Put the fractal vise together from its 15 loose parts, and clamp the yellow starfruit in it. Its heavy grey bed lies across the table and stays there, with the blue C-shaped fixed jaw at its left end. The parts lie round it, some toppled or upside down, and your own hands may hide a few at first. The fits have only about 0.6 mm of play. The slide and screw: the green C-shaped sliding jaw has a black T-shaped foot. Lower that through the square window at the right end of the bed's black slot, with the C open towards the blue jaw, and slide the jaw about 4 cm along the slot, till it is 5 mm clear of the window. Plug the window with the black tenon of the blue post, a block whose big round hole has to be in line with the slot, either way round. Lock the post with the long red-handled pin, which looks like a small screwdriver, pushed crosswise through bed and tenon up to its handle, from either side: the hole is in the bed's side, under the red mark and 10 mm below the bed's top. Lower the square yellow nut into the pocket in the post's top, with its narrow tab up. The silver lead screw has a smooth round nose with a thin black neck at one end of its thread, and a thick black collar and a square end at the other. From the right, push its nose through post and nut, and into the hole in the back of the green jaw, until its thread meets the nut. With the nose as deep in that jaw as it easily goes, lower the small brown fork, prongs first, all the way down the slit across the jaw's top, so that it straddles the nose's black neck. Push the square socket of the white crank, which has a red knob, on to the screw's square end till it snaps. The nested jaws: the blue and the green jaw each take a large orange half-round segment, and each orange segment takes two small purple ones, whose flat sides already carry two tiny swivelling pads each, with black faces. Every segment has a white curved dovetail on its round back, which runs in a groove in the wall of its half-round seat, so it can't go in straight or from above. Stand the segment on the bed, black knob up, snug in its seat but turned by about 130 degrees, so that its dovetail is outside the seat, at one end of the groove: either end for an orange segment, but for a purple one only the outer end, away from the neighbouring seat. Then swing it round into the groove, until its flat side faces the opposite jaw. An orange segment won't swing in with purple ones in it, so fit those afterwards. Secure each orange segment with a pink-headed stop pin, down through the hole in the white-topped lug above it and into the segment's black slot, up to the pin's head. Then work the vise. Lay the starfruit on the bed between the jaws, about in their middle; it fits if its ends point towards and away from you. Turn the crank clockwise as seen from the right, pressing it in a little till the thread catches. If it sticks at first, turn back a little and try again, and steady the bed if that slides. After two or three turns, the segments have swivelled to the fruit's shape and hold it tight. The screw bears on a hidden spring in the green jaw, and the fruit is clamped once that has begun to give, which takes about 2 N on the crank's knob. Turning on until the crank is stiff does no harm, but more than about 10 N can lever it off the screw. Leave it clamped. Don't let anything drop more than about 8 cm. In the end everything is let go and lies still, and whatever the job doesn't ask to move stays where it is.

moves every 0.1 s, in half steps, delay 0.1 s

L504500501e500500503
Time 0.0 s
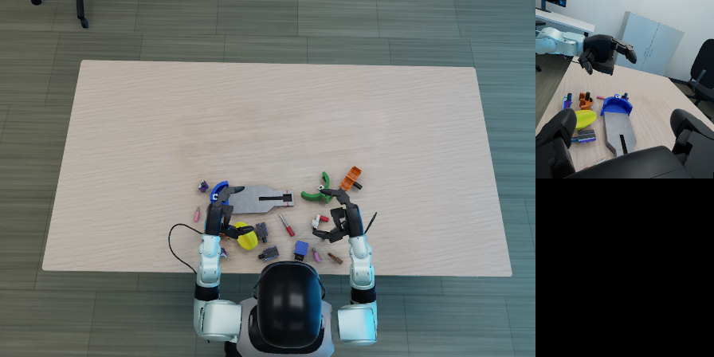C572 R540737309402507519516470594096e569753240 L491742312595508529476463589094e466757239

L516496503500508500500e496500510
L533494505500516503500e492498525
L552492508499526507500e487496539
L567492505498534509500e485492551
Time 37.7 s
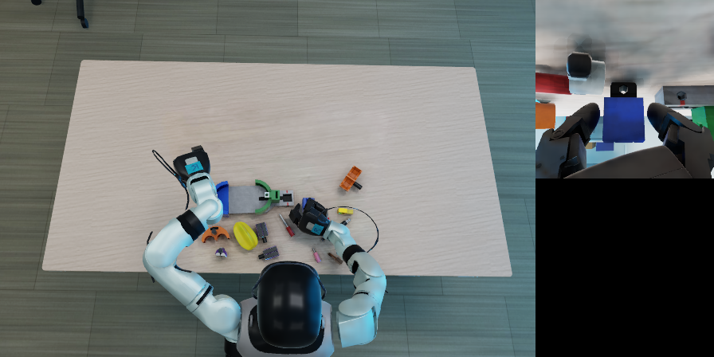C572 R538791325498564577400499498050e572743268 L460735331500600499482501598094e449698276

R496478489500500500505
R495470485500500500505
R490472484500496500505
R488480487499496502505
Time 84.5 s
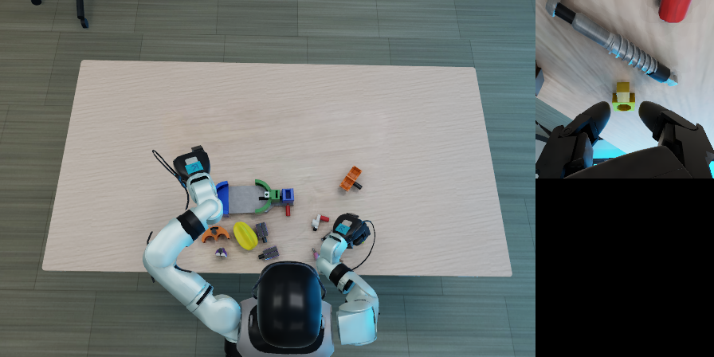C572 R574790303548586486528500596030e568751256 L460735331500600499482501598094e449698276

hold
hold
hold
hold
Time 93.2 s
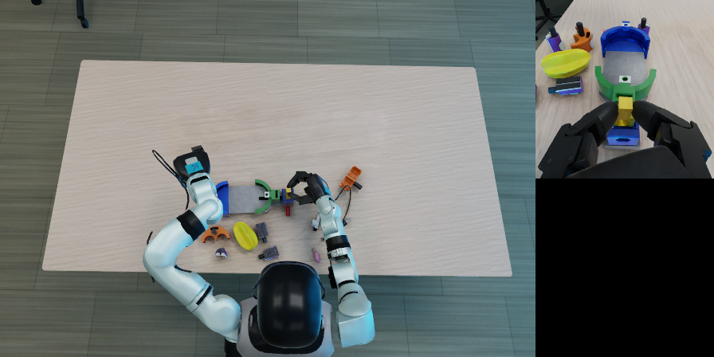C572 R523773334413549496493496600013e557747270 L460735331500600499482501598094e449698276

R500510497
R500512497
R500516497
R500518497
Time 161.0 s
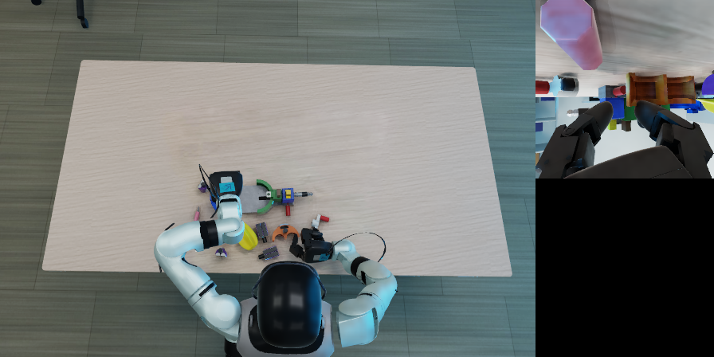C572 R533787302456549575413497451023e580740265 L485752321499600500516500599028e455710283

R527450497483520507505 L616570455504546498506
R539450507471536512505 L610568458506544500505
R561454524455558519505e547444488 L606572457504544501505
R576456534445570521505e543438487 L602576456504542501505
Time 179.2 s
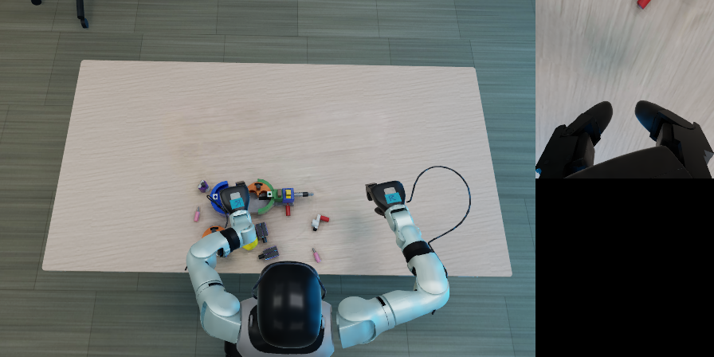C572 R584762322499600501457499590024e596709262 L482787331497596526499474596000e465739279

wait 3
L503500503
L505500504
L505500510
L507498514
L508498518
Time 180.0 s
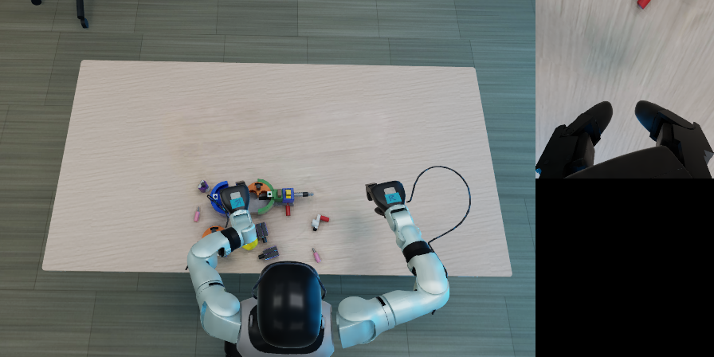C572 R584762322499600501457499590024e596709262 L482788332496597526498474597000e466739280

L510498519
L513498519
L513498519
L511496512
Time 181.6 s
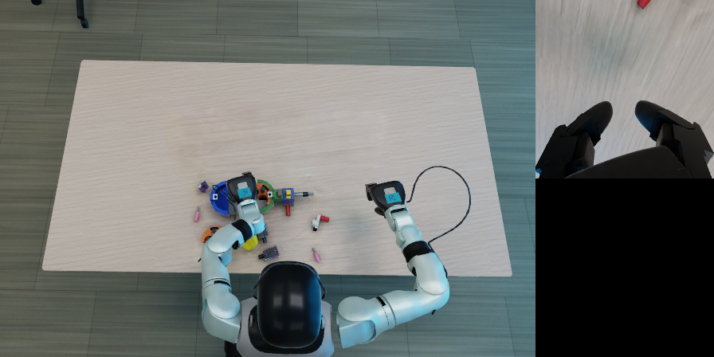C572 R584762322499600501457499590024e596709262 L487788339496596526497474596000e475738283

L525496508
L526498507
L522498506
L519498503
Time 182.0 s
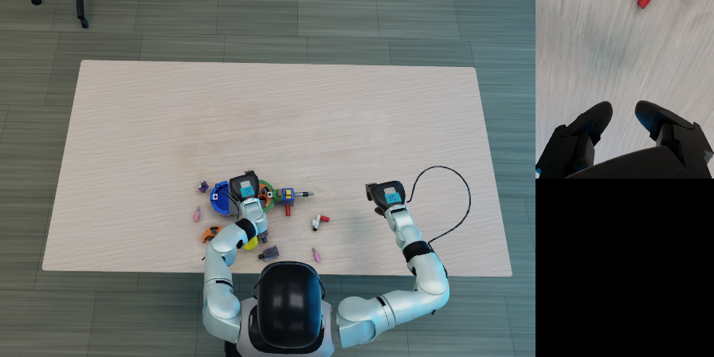C572 R584762322499600501457499590024e596709262 L489788340495596527497473596000e478738283

L520498501
L517498502
L514498502
L513498500
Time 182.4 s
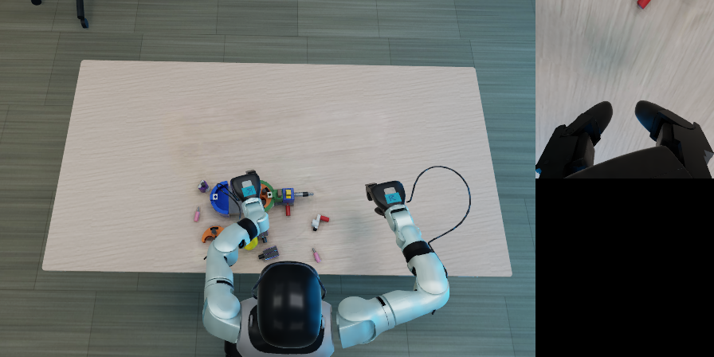C572 R584762322499600501457499590024e596709262 L490787340495596527497473596000e479738284

L513498500
L513498500
L513500500
L511500499
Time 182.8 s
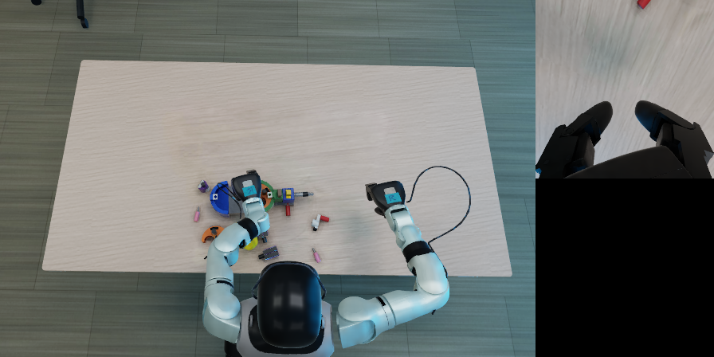C572 R584762322499600501457499590024e596709262 L491787341496596527498473596000e479738284

L507502498
L506502500
L504500498
L500496500
L495492503
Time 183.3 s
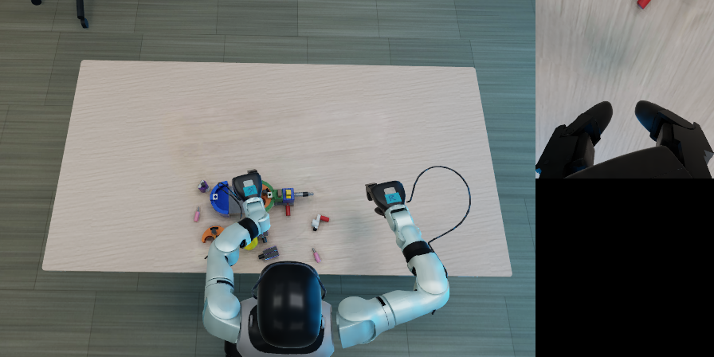C572 R584762322499600501457499590024e596709262 L491787341496596527498473596000e479737284

L492484506500502494500
L488476508501502490500
L488470511500504476500
L482462521503504469500
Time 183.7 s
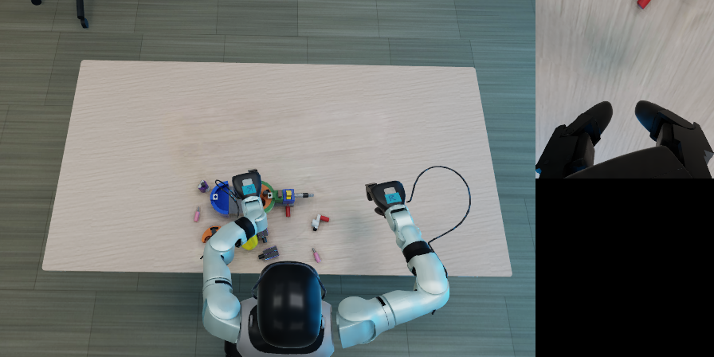C572 R584762322499600501457499590024e596709262 L492786340503597524501476597000e475736284

L484468528507504467500
L480474536511502469500
L476488537514498481500
L477500533515496489500
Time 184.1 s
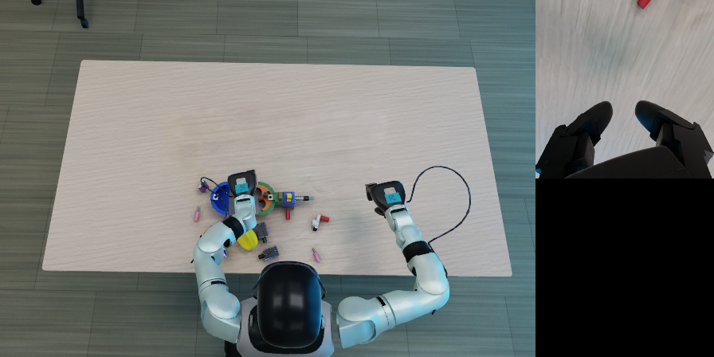C572 R584762322499600501457499590024e596709262 L493787341525595519503479598000e470736283

L471504528511492499500
L476502522510492501500
L473494519510490504500
L474492515507492504500
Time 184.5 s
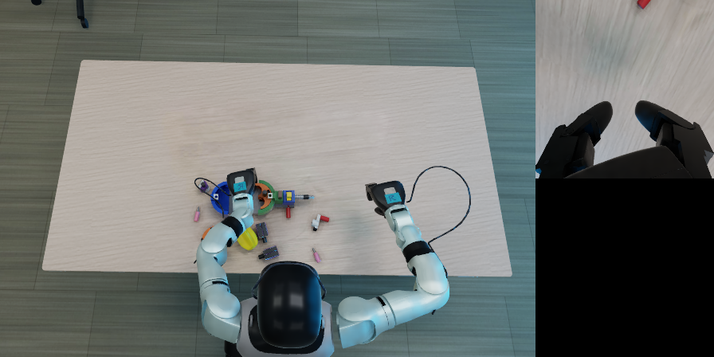C572 R584762322499600501457499590024e596709262 L493789343528594521502477597000e471737283

L475490513507492504500
L474490512506492505500
L474490512506492505500
L474492512506492505500
L473492513506492505500
L473490513506492505500
L477490512506492505500
L479490509506492505500
L482490508506492505500
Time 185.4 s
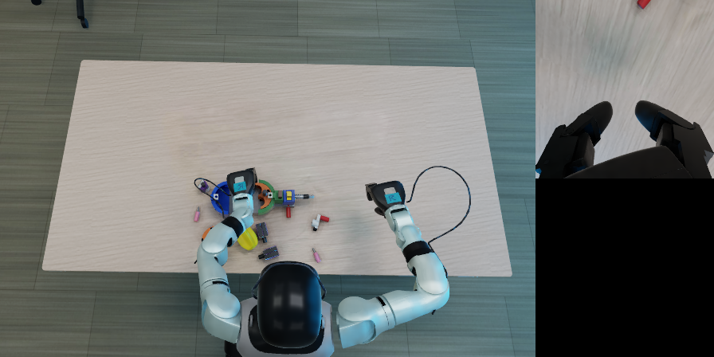C572 R584762322499600501457499590024e596709262 L493789343528594522502477597000e472737283

L500500500500500500500
hold
hold
L490500502
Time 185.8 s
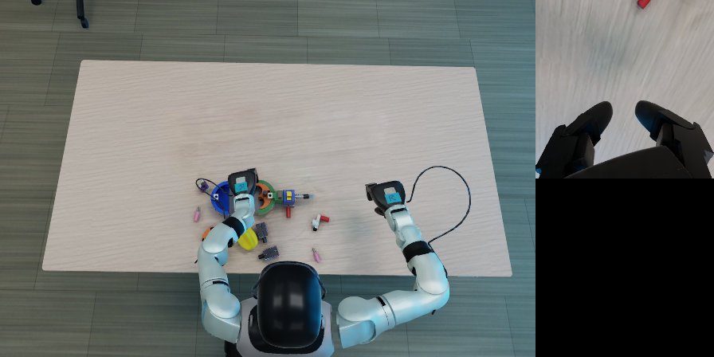C572 R584762322499600501457499590024e596709262 L494789342528594522503477597000e472737283

L490500502
L492498501
L492498501
L491500498
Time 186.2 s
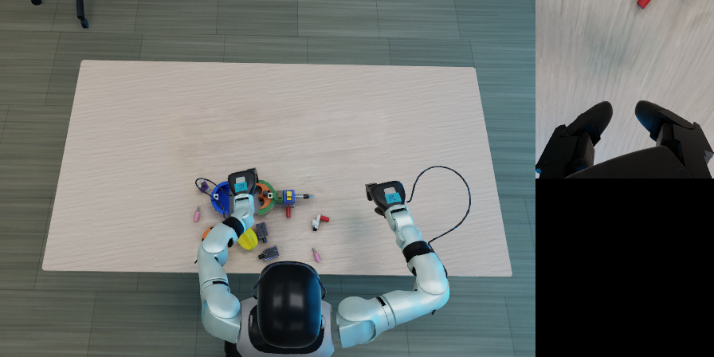C572 R584762322499600501457499590024e596709262 L494789342528594521503477597000e472737283

L491500498
L493500499
L494500500
L494500500
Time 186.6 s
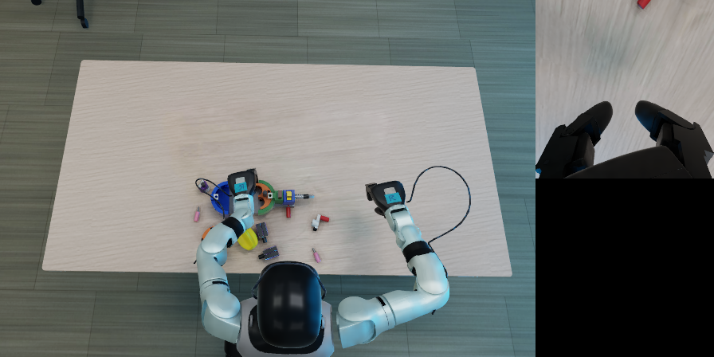C572 R584762322499600501457499590024e596709262 L494788342528594521503477597000e471737283

L494500500
L494500500
hold
hold
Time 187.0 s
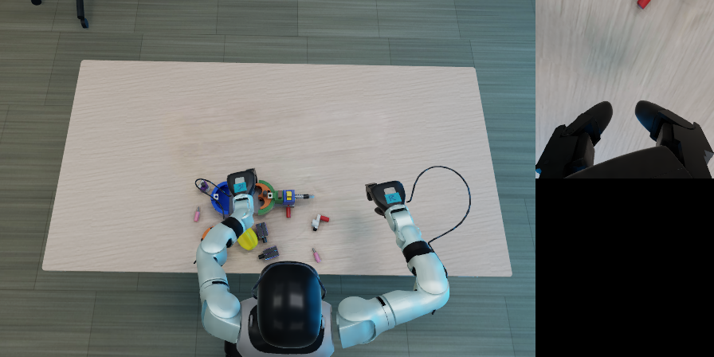C572 R584762322499600501457499590024e596709262 L493789342527594522502477597000e471737283

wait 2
R494504492505492497509 L497496500
R488508487512484495509 L496494502
R470522464527464487508 L487480500497498503500
R452534448540448481507 L483468498497496503500
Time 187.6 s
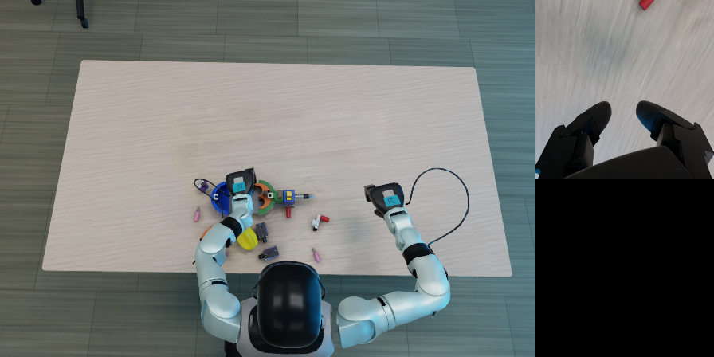C572 R583763319501600508450494586027e597709260 L491788342526594522502477597000e469736283

R437540429552434476506 L468448494495494506500
R425540427559428477505 L471436488490494505500
R423542423562424477505 L456414483487490509500
R422542422562422477505 L454404476485488511500
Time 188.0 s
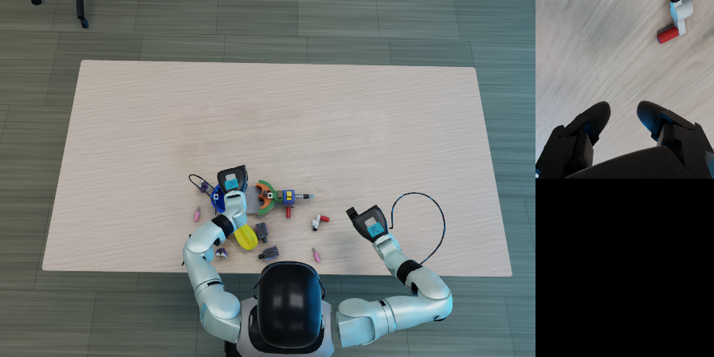C572 R572771306504592540419479555028e597714255 L484777341520596519498481598000e461728283

R423544418562422474505 L447394470484486513500
R426544415562422474505 L444390467481486513500
R428546412562422474505 L437386466480484514500
R430546410562422474505 L436392464478486516500
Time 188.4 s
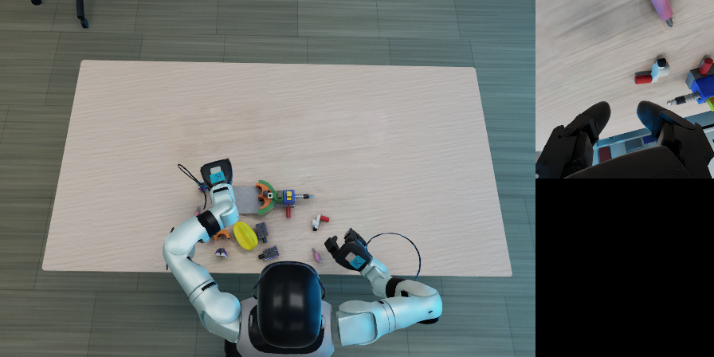C572 R560778295493574567403479512028e596724254 L473758338511598514491487599000e453716282

R439550418554430478505 L438402465478486516500
R446552427545438478505 L437410466480486514500
R462546449529458485505 L449434477484488513500
R479538463515474489505 L463460484488492511500
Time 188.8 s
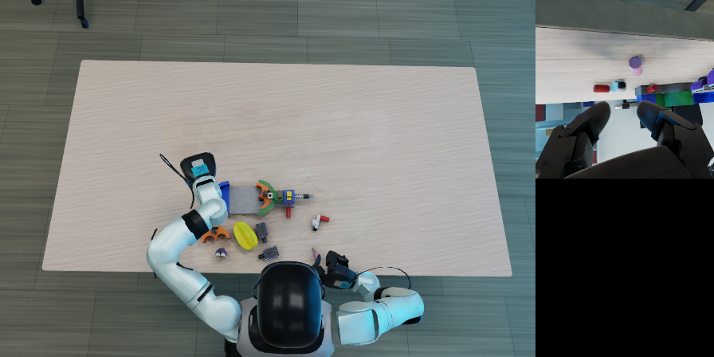C572 R549786284472551581405494471028e590736252 L463738332502600504483496599000e450700278

R492524475502486494505 L482486493492496506500
R496514478497492497505 L489490501
R494508479494494500505 L495494503
R494506479494496500505 L495492506
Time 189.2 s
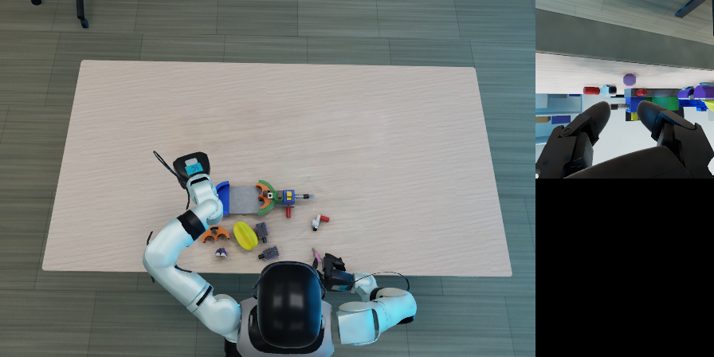C572 R548789283468547582407500464028e588739252 L460736330499600498482502598000e449697276

R494506479494496500505 L498492506
R494506479494496500505 L498492506
R495506485496496502505 L499494504
R496504489 L499496504
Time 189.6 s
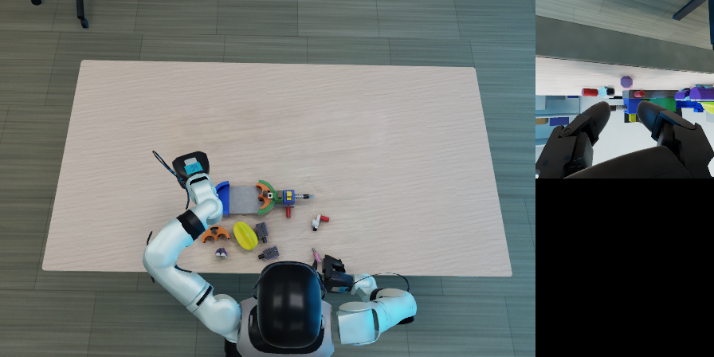C572 R548790281467548581407499463028e588739252 L459735331499600499481501598000e449697276

R497502495 L500496503
hold
hold
hold
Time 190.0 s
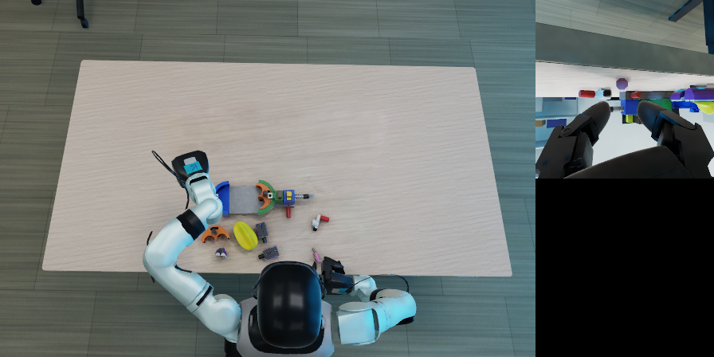C572 R547790280466549580408498462028e587740252 L459735331499600500481500598000e449697276

hold
R500504503500498500500
R502508504500494500500
R502514507500490500500
R504516511501488498500
R503512508501492498500
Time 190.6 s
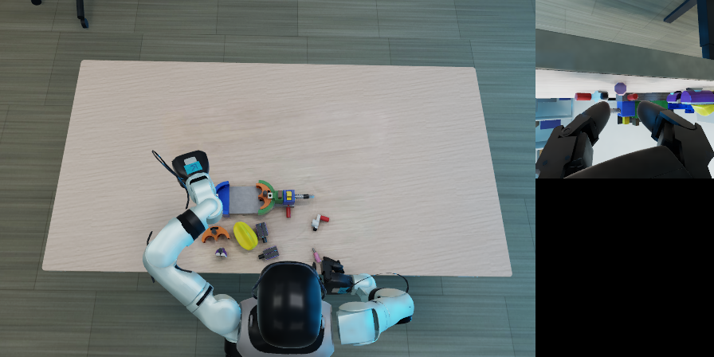C572 R547792281461549578410498456028e586741252 L459735331499600500481500598000e449697276

R503510508
R502512510
R501510508
R503510508
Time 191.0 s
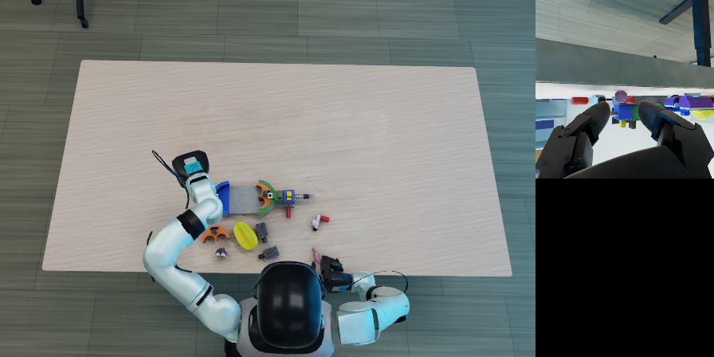C572 R546793281460548578411499455028e584742252 L459735331499600500481500598000e449697276

R502510507
R502510507
R503508505
R505504504
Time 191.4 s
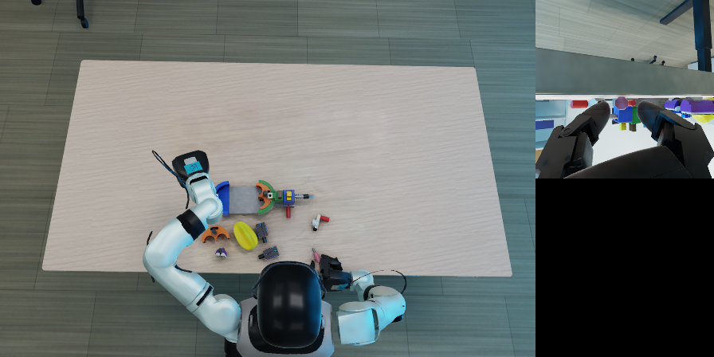C572 R546795282460548578411499455028e582744253 L459735331499600500481500598000e449697276

R503500503
R503500503497500500470
R503500503497500500470
R500500503500500500480
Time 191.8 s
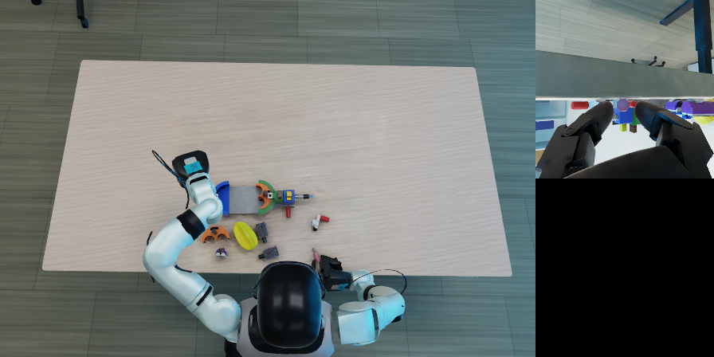C572 R546795282460549577411498454012e582744253 L459735331499600500481500598000e449697276

R502498504500500500490
R503498503500500500491
R500500503500500500491
hold
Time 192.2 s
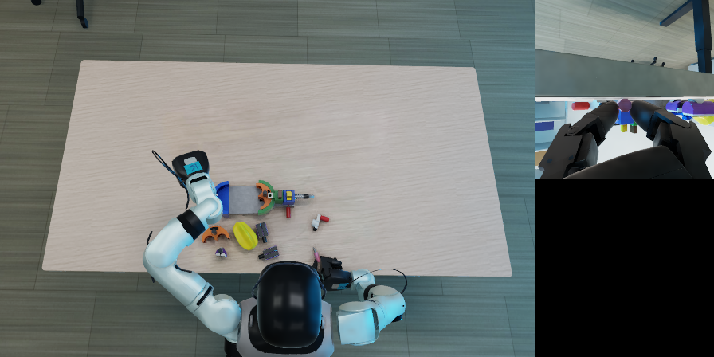C572 R547795283460549577411499455012e583744253 L459735331499600500481500598000e449697276

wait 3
R502496501
R503490503
R499480502499502502491
R494472500495504503491
R481462510484512510491
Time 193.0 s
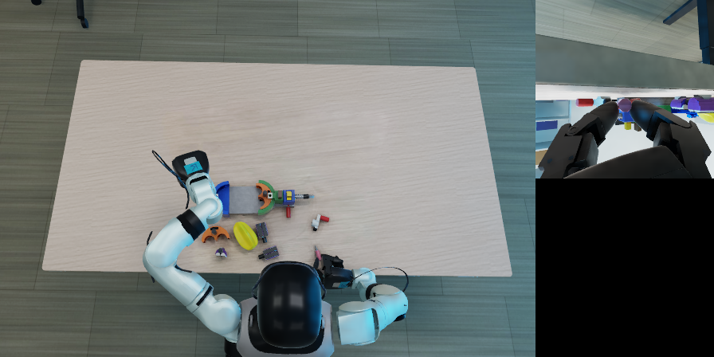C572 R548792284462549578410498457012e585741254 L459735331499600500481500598000e449697276

R469456521474520517491
R457454532462532525491
R452452540451542532491
R451450550447550534491
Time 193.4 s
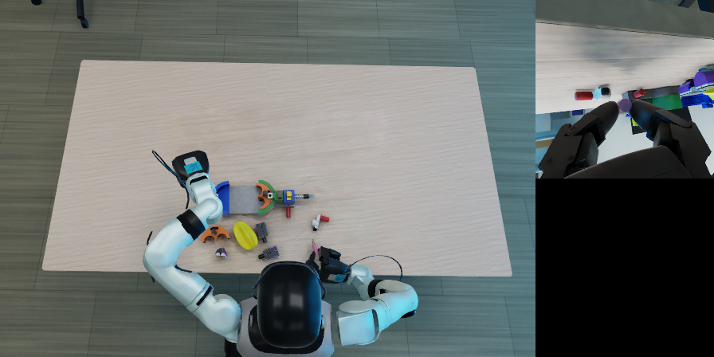C572 R543786289468558575405484472012e588736256 L459735331499600500481500598000e449697276

R449448553446550535491
R449450553446550535491
R452448556446552535491
R450446558446552535491
